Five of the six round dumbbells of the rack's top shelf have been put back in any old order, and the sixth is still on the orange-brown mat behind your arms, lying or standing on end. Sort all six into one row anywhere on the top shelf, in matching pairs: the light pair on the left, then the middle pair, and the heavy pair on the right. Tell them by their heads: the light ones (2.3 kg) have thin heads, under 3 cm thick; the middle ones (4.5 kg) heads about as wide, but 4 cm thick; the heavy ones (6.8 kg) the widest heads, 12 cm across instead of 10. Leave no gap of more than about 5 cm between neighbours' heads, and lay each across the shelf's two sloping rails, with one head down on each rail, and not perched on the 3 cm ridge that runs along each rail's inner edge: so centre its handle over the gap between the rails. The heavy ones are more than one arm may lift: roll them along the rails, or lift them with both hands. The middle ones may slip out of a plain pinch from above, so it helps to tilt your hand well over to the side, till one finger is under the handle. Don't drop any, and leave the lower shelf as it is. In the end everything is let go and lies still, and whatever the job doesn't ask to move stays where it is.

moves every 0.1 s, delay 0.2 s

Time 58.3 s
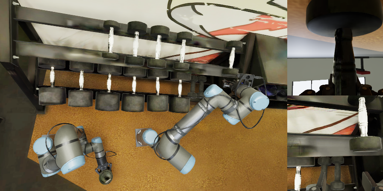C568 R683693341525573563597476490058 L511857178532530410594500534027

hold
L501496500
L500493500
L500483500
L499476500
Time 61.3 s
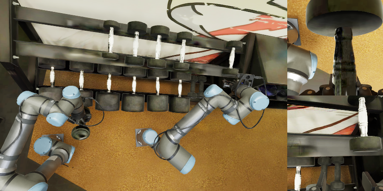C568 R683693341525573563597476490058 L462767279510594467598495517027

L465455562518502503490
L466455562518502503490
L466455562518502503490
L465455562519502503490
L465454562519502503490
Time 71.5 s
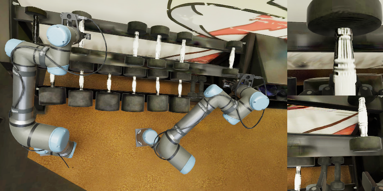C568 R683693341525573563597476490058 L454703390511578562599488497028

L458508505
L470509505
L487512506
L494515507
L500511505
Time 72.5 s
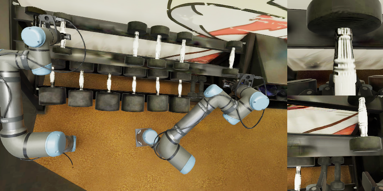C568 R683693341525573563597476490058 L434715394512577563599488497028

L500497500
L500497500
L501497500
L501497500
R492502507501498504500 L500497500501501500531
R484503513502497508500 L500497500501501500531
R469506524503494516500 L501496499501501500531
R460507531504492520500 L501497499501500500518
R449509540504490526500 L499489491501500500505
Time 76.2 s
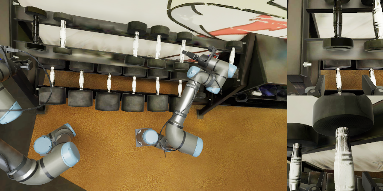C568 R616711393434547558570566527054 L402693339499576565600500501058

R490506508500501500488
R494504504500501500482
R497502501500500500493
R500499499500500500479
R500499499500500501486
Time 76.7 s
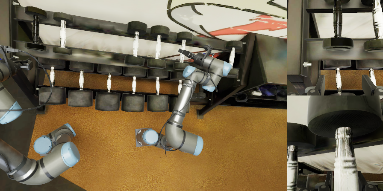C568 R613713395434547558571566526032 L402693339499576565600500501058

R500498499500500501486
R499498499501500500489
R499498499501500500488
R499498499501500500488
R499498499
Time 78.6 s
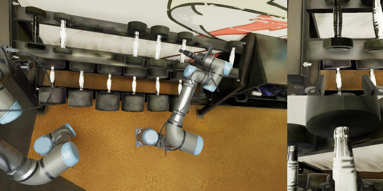C568 R613712395434548558570566525029 L402693339499576565600500501058

R498479493
R494473490
R490468488
R479463485
R470459484
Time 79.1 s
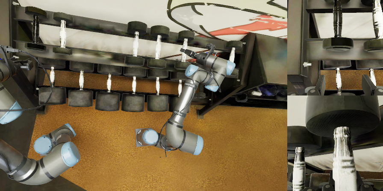C568 R612706393434548558570567525029 L402693339499576565600500501058

R463458483
R463457482
R466460483
R469464484
R477471488
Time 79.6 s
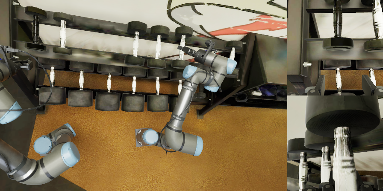C568 R599691386434548558570566525029 L402693339499576565600500501058

R480476489
R483480491
R482482492
R482482492
R482482492
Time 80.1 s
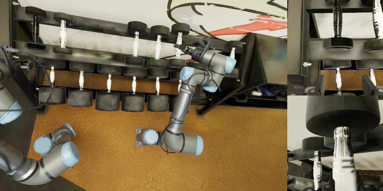C568 R590685384434549557570566525029 L402693339499576565600500501058

R482482492
R483482492
R483481492
R488484493
R488486494
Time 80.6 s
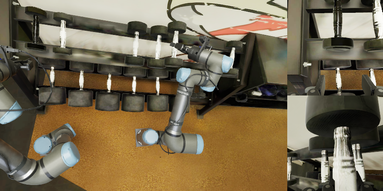C568 R583681382434549557571566525029 L402693339499576565600500501058

R486488494
R480487494
R481488495
R481488495
R482488494
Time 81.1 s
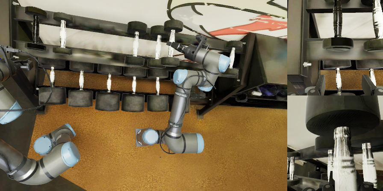C568 R575679381434549558571566525029 L402693339499576565600500501058

R482488494
R483489495
R482490495
R482490496
R481490496
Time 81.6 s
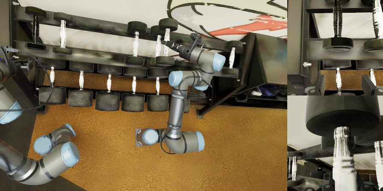C568 R568678381434549557571566525029 L402693339499576565600500501058

R482490496
R482490495
R483490495
R482490496
R482490496
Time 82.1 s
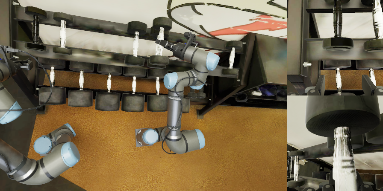C568 R559678380434549557571566525029 L402693339499576565600500501058

R482490496
R483490496
R483490496
R483489496
R483489496
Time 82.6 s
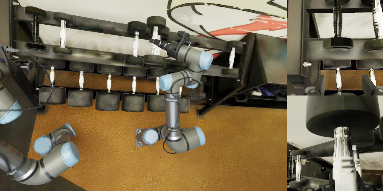C568 R551678380434549557571566525029 L402693339499576565600500501058

R484489496
R484489496
R483490497
R483490497
R483490497
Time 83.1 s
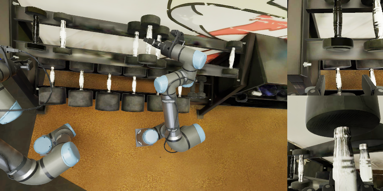C568 R543678380435549557571565525029 L402693339499576565600500501058

R483490497
R483490498
R484491499
R484490499502499502490
R484491498503499502490
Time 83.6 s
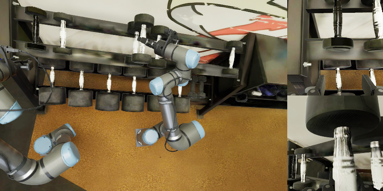C568 R534679380435550557571565525029 L402693339499576565600500501058

R483491498
R484491498503500501490
R484491498
R485491499
R485493499502500502490
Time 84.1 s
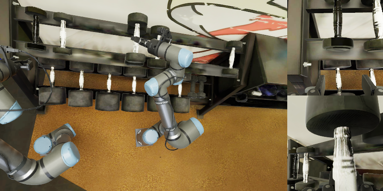C568 R526679380434550557572565526029 L402693339499576565600500501058

R486495501502500502490
R485495501502500502490
R485497501502500502490
R485496501503500502490
R485496501503500502490
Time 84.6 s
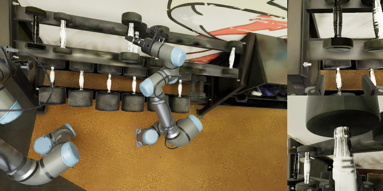C568 R518682381434550556572565526029 L402693339499576565600500501058

R485496501502501502490
R485497501502501502490
R486497502502500502490
R487497502502500502490
R487496502502500503490
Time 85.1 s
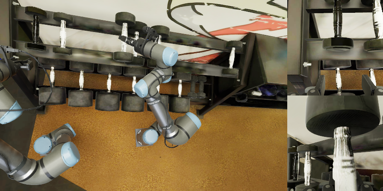C568 R511685382435550557572564526029 L402693339499576565600500501058

R486496501502500503490
R486496502503500502490
R486497502
R491494501502500502490
R492494501502500503490
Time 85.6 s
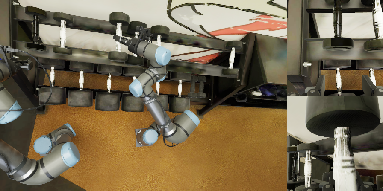C568 R504688384435550557572564527029 L402693339499576565600500501058

R490494501502500503490
R487495501502501503490
R486497502
R486497502
R486496502503500502490
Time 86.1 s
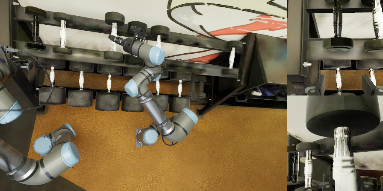C568 R498691385435550557572565526029 L402693339499576565600500501058

R486496502502500502490
R492493500502500502490
R492493501502500503490
R491492500503500503490
R487495502502500503490
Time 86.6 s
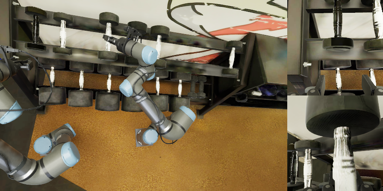C568 R491694386435550557572564526029 L402693339499576565600500501058

R486497502
R487496503
R487493502503500503490
R487493502503500503490
R492491500502500503490
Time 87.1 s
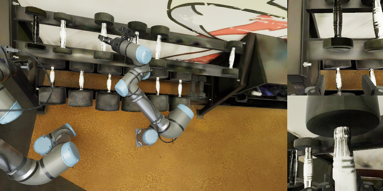C568 R484698388434550556572564526029 L402693339499576565600500501058

R491493501
R491493502502501502490
R487494502502501502490
R487494502502500502490
R487493502502500503490
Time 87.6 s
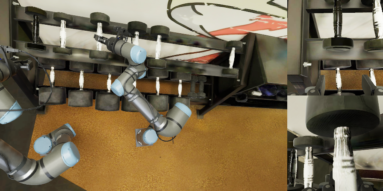C568 R478701389435551557572564526029 L402693339499576565600500501058

R487493502503500503490
R486493502503501503490
R492492501502501503490
R492494502
R491491502502500502490
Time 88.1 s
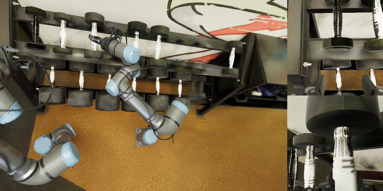C568 R471704390435550557572564526029 L402693339499576565600500501058

R487494503
R489492501
R494495502
R496496504502501502490
R500499505502502501490
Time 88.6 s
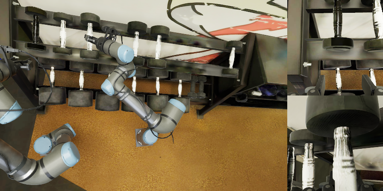C568 R466707391435551557573563526029 L402693339499576565600500501058

R501501505502502500490
R503498503
R503495503
R503494502
R503494502
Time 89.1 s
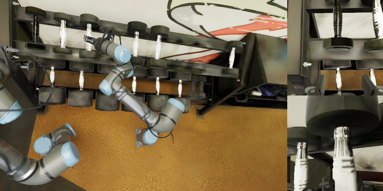C568 R465712393437552558575561526029 L402693339499576565600500501058

R502494501
R502494501
R502494501
R502496501
R502498501
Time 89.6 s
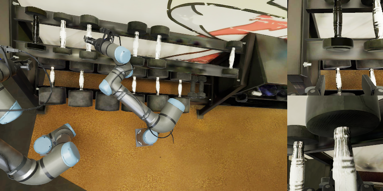C568 R465714394437551558574562526030 L402693339499576565600500501058

R502500501
R502499501500500501528
R502499501500500500528
R501499501500500500528
R499500501500500500519
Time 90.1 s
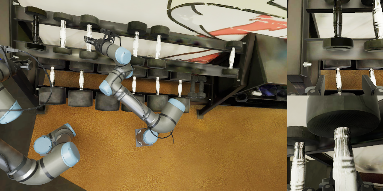C568 R465713394436550558573563527045 L402693339499576565600500501058

R502497498500501500506
R505495495
R508494492
R506496494
R504497495
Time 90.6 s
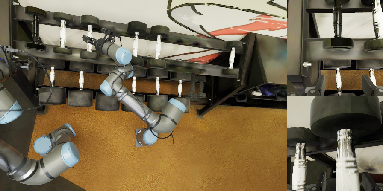C568 R466712393436550559573563526058 L402693339499576565600500501058

R503497495
R504496494
R505496495
R505497496
R504497496
